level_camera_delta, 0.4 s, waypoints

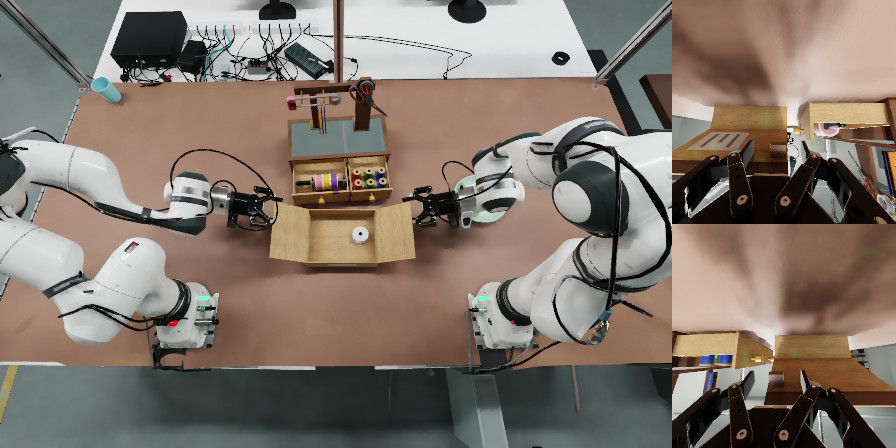R 226 934 418, -93 38 0, 0 0 -100, 76. L -205 934 421, 93 38 0, 0 0 100, 76. Camera 1027, -1 93 37, 100 1 0

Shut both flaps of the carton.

R500500500500500500460 L500500500500500500459
